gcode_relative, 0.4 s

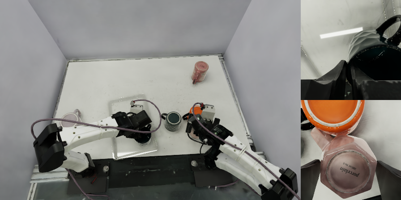R 167 -273 76, 64 -21 -74, -27 -96 3, 84. L 150 70 89, 39 -5 -92, -16 -99 -1, 6. Camera -139 -7 919, 51 -2 -86, -5 -100 -1

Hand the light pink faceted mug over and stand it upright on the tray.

T1 G91 G1 X1.1 Y-0.8 Z0.0 A0.2 B0.0 C-0.1 S44.0
T2 G91 G1 X0.4 Y-0.2 Z-2.1 A-0.1 B-0.1 C-0.1 S20.4
